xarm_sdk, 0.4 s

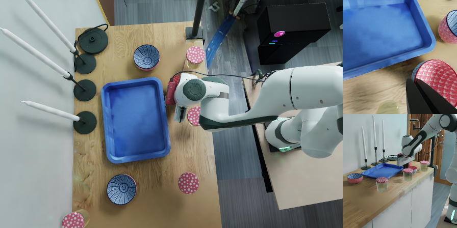R 508 -208 47, 10 -16 -98, -31 -94 12, 6. Camera 577 32 1020, -3 -18 -98, -99 14 0
arm.set_servo_cartesian([508.3, -207.7, 47.0, 172.9, -8.2, -17.4])
arm.set_gripper_position(67)

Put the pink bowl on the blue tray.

arm.set_servo_cartesian([513.3, -208.1, 64.3, 172.9, -8.2, -17.4])
arm.set_gripper_position(0)
